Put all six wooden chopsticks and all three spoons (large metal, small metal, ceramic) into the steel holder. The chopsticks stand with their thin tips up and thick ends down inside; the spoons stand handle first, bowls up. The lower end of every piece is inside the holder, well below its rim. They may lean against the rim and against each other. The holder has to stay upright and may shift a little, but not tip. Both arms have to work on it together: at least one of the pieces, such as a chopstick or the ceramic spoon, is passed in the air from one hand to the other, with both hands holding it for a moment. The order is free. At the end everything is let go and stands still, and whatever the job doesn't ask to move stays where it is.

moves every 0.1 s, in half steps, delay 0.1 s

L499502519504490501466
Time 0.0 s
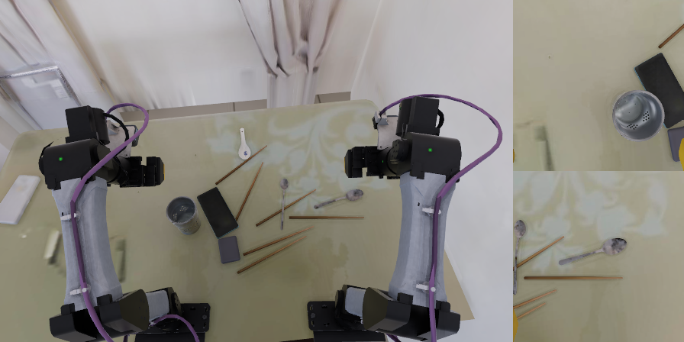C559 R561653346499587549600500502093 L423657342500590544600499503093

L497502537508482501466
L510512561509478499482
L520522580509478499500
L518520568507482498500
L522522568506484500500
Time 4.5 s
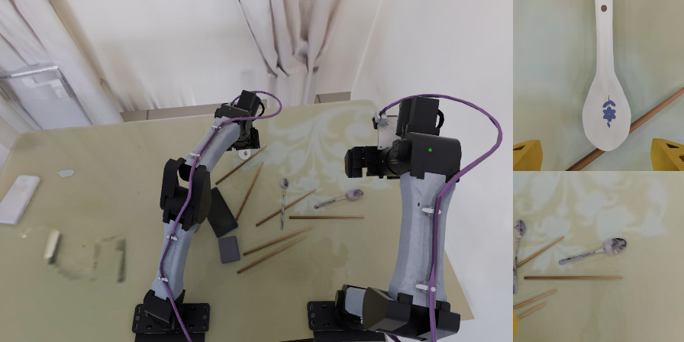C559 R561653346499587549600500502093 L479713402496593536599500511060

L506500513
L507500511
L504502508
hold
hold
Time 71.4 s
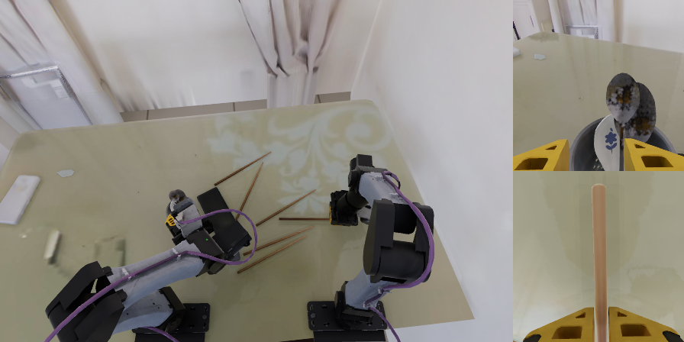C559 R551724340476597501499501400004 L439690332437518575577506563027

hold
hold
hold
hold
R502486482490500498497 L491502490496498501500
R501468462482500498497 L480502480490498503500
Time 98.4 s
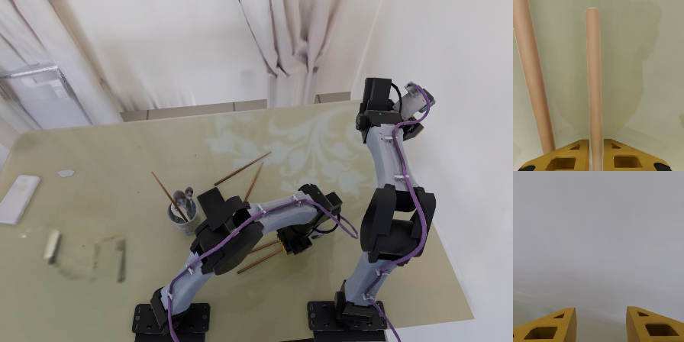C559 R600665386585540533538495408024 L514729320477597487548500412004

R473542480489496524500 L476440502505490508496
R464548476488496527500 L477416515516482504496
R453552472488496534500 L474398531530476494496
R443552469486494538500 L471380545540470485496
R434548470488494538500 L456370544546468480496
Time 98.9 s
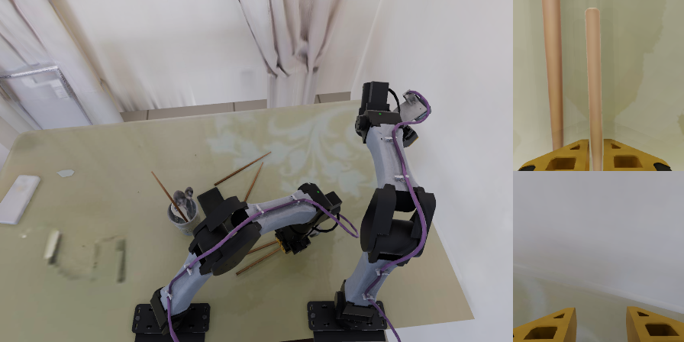C559 R596673382579553530540492409024 L511725320476597491554505416004

R433540469488494538500 L445378546546466480496
R443528475492496533500 L449402539539470487496
R445522476493498531500 L448410536537472486496
R442518479495498532500 L445410535537472486496
R447510483497498526500 L447416529535476487496
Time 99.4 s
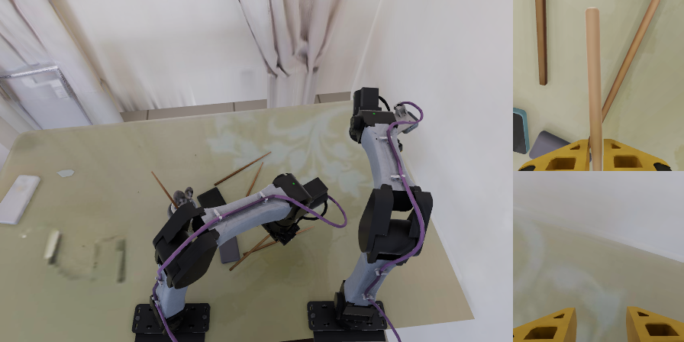C559 R587682377566570526544492410024 L503709325484598508567516428004

R443510486496498528500 L445406533538474484496
R442510485495498530500 L441404532540472483496
R449506488497498526500 L447418528535476487496
R445512486494498528500 L442414530537474486496
R440516484493498531500 L438412530540474485496
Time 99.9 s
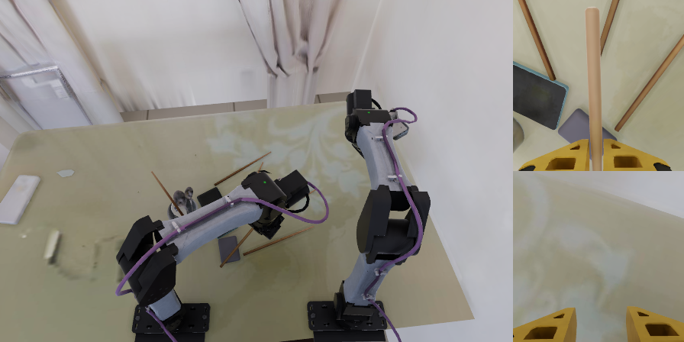C559 R579686375554581524546495411024 L494698329489597522578522441004

R447512487492498527500 L444426524535476487496
R443516488492498529500 L442416525538474484496
R437520485489498530500 L439412527540472483496
R447518489490498526500 L446426525535476485496
R441524487488498527500 L442418525540474483496
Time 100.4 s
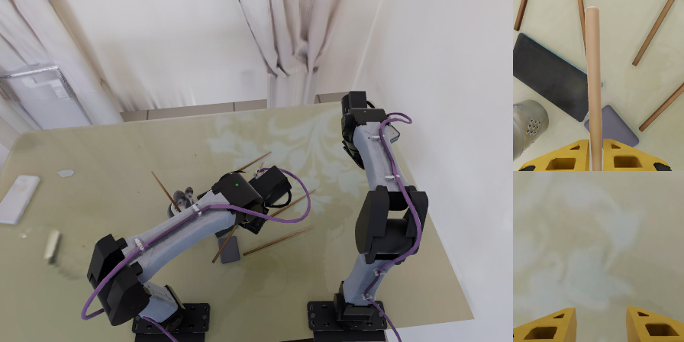C559 R571689372541589521548499412024 L484689331491593536586525455004

R437530485485498531500 L437414526543474482496
R447526487486500527500 L447426523535478485496
R441528487485498529500 L442416524540474483496
R438530484484498532500 L438412524546472480496
R447522487486498527500 L447426521538476484496
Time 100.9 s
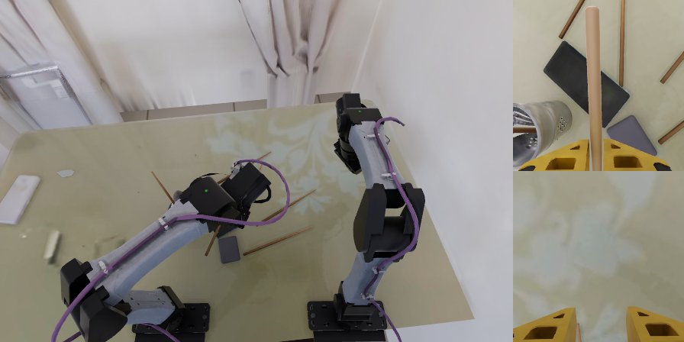C559 R563693370527595517550501413024 L475680334493587549592525469004

R440528484483500528500 L441416521543474482496
R434530482482500532500 L440410525546472480496
R424532481479498535500 L429402525551466476496
R420534479477498539500 L425392526556464474496
R421534477477498539500 L423394523556464474496
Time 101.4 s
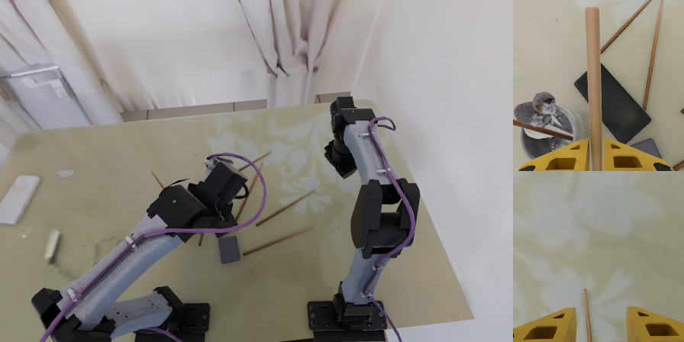C559 R554699369512599510551503414024 L465670337492577564597521487004

R424534476478498537500 L425400524556464474496
R426534475477498534500 L425410519556464476496
R429538472474498531500 L425416517553466477496
R448530474477500523500 L445428512543474482496
R453528472477500521500 L447434510542474484496
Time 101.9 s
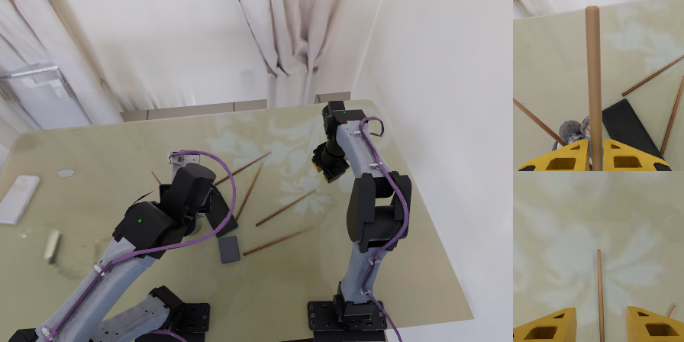C559 R543704367494600502552505415024 L453660339487562578599511509004

R457524472478500520500 L450444507540476485496
R459524472479500518500 L447450504537476486496
R460526470477500517500 L450446503539476487496
R462526471479500516500 L456446503539478487496
R466522471479500516500 L460450505535480487496
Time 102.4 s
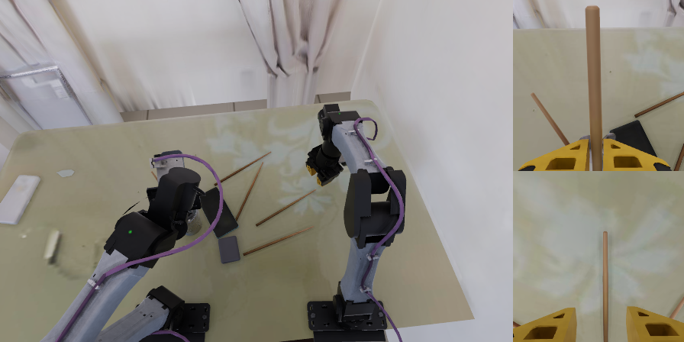C559 R538707367487599497553505415024 L446659340480553582598505520004

R470520472481500512500 L465448502532482488496
R474522471481500510500 L470452500527486491496
R477522470480500508500 L472458496524488492496
R479522471480502508500 L470462493522486493496
R481522472480502508500 L473464492522488493496
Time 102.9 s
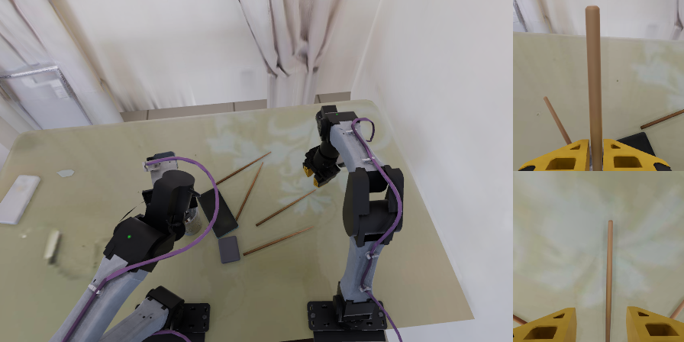C559 R536709366483598495553505416024 L442660341477549584597502525004

R482520472481502506500 L477460494522490493496
R483518470483502506500 L479456494522490493496
R484516473483502506500 L481452495522490493496
R484516473483502506500 L482452496522492493496
R484514473483500505500 L482452496522492493496
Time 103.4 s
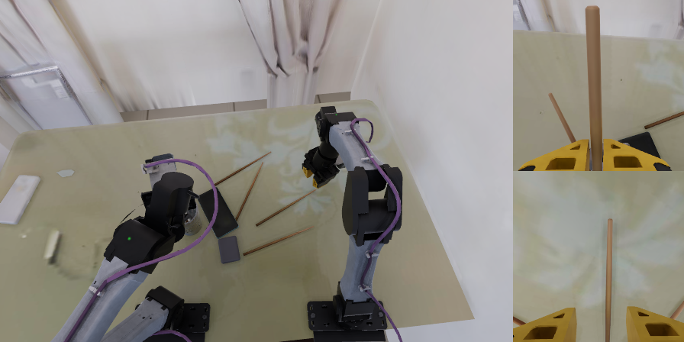C559 R536710366482598494553504415024 L441661341476549584596503527004

R488512474486500503500 L482454496522492493496
R490508479489500502500 L484460496517492494496
R497504486493502502500 L490472498512494496496
R500502494 L496484501505496498496
L500488500
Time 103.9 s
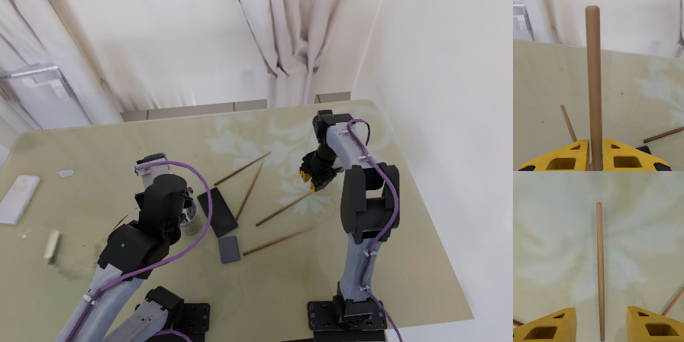C559 R534711363480597488553500415024 L439657340474543586595498530004

L500490500
L502492501
L502492501
L502496501
hold
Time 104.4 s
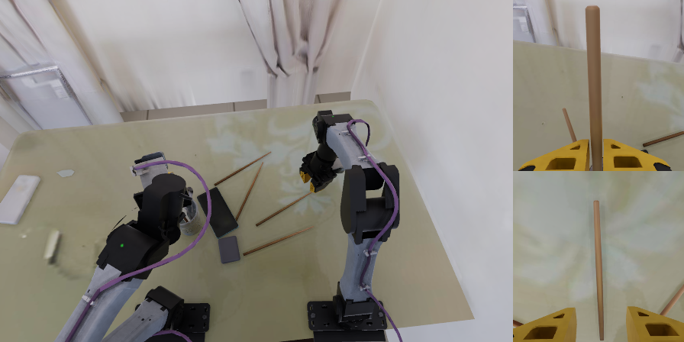C559 R534711363480597487553500415024 L439655340473542587595497531004

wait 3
R497508514506500500500 L504506501505500498496
R492518527513502500500 L504508506510500495496
R490532526515502501500 L507530505510500495496
R485542529515500501500 L506554502508500496496
R485546522513498500500 L505572498502500501496
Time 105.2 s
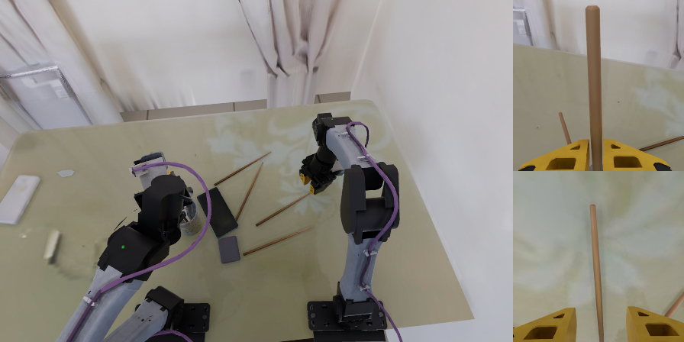C559 R534714362480597487552499415024 L439656341474539588595494531004

R487548519510498502500 L506576496
R492546516508498501500 L507576494499500502496
R494542515508498501500 L505572493
R494530521508498501500 L504552495500500500496
R494522521510498502500 L501546496
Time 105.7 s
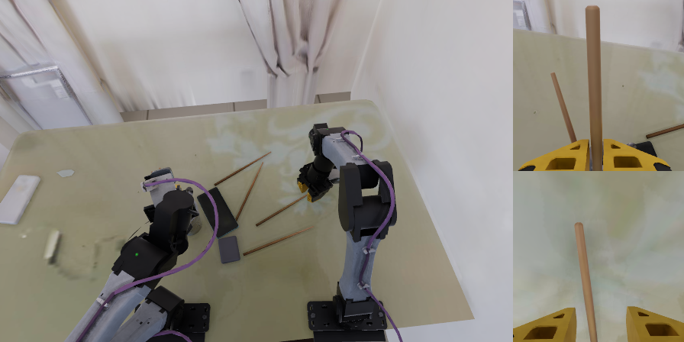C559 R533723360480597485552497415024 L439670340473541587595496531004

R494518523510498502500 L503540497
R495516519510498502500 L502544494
R493516519508498501500 L504542495
R493514519508498501500 L503532497499502502496
R495510519508498501500 L501528496
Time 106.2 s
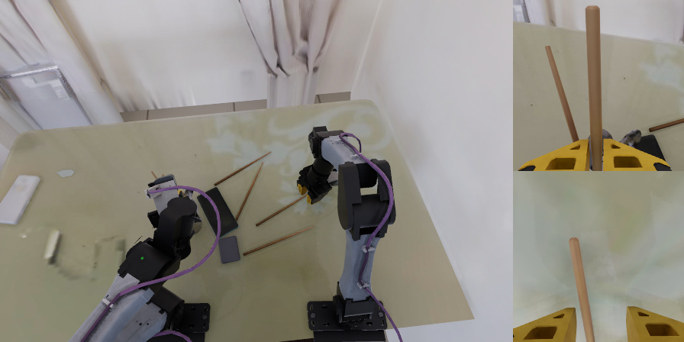C559 R533726360480597484552497415024 L440676339473541587595495531004

R494508517508498501500 L502528494
R494508517508498501500 L500536494497502503496
R494508515508498501500 L501538492496502505496
R494508517508498501500 L502536494496502505496
R494506517508498501500 L502528494
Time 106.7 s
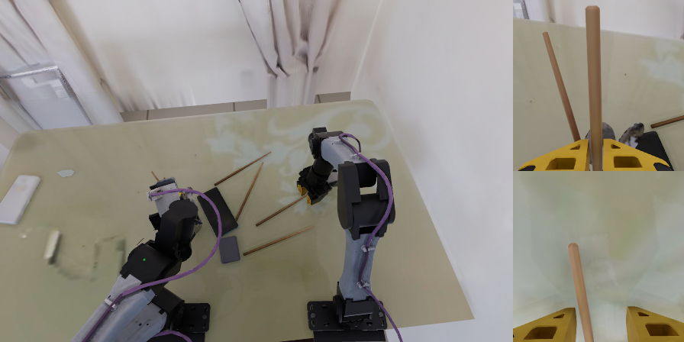C559 R533727359481597484552496415024 L440679339473541587595495531004

R493506519508498501500 L499522496
R493504519508498501500 L499520496
R495504519508498501500 L499520496
R496504518508498501500 L499520496
R497502514506498500500 L499520496
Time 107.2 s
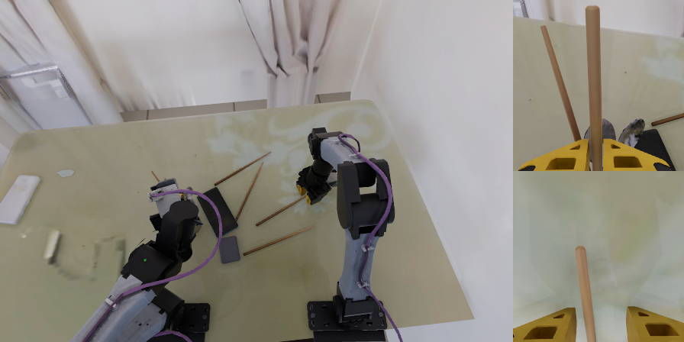C559 R533727360481597484553497415024 L440680339473542587595496531004

R497502514506498500500 L501516496
R497502514506498500500 L501508498
R498502512506500500500
R498500510
R497502509
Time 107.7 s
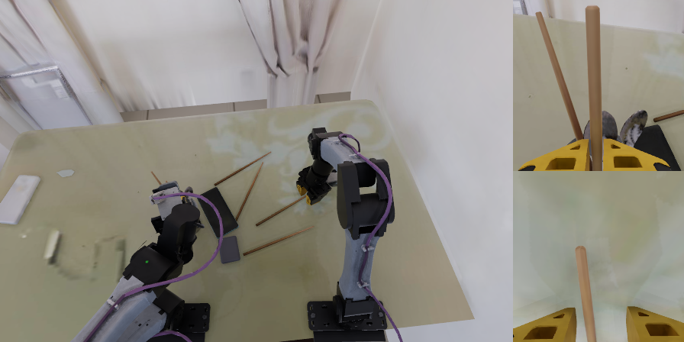C559 R533727360481597484553497415024 L440682338473542587595497531004

R498502510
R498502510
R497502509
R498502510
R498502510
R498502510
R497500509
R498502510
R498502510504500499476 L500500500498500499522
R498502510504500499476 L500500500498500499522
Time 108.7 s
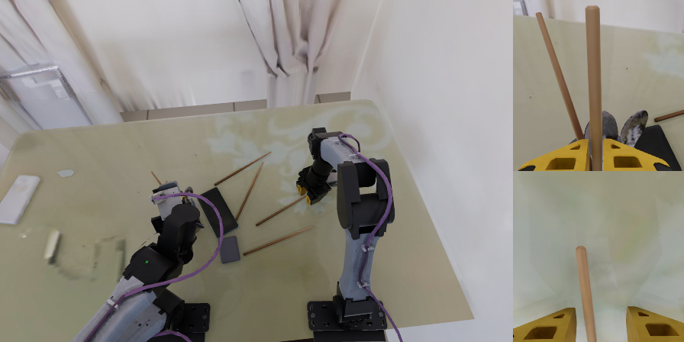C559 R532727360480597486553498415017 L440682338473542587595497531006

R502500501501500498491 L500500500498500499516
R506500496
R506500496
R506500496
R509484480491500497497 L494502487492498504500
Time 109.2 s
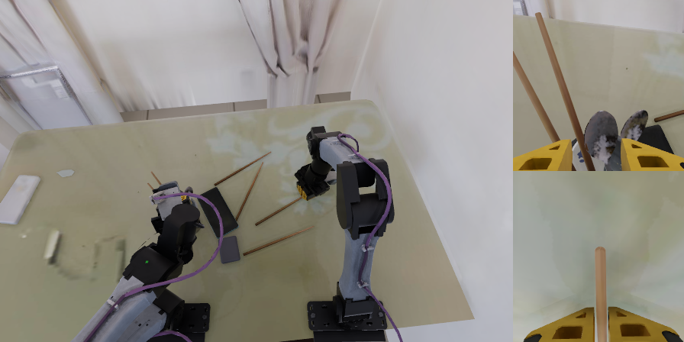C559 R531727362479597488553501415003 L440682338473542587595497531024

R514466462483500494497 L486504476486494508500
R508442473493494491497 L488490468481498510500
R501416485502490488497 L497472467481502510500
R478398503522480487497 L515450478477516504500
R460384511536474488497 L527444484472528500500
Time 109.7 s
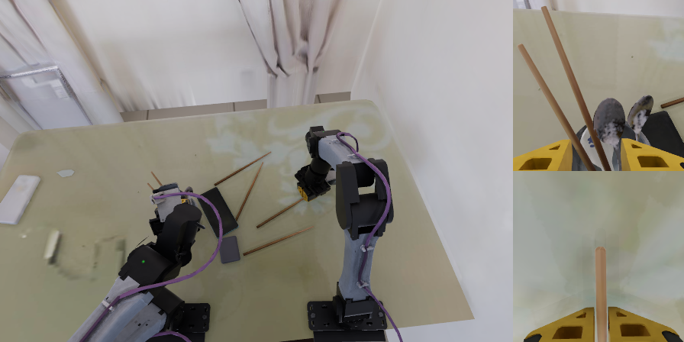C559 R531725360483598485555497417003 L440680335473547584596503529024

R445376503543468488497 L527432508470536495500
R440376501545466487497 L522434527469542493500
R442384500543466486497 L498450540472534494500
R447392500543468488497 L485464541479530494500
R464406506538474490497 L490482533486526497500
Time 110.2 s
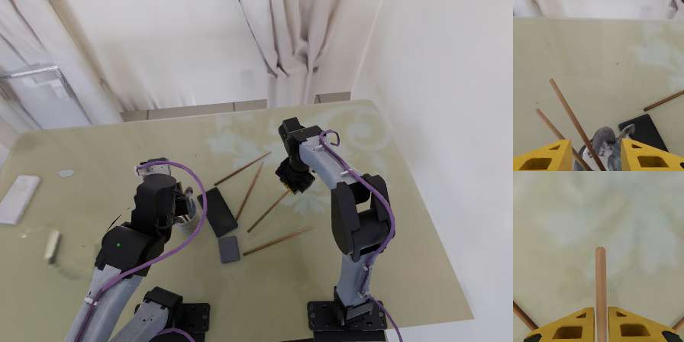C559 R518709360492600504572508431003 L438664340484557581598501519024

R465404508539476493497 L478492530488520498500
R462400512541474494497 L467496533488516498500
R458400510540474495497 L459494532490512498500
R454394509542474496497 L453498530492510499500
R456394509544474497498 L453506530490510498500
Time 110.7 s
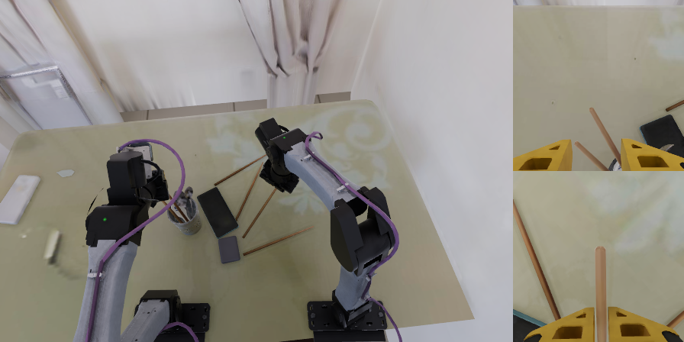C559 R508700358496598518583513446003 L427665346484565574598503518024

R461398507541476498497 L451510529490508498500
R457394508543474499497 L448514530490508498500
R454390509545474499498 L447518528490510498500
R455392511545476499497 L450514526492510499500
R452388508546474502497 L447518528491510497500
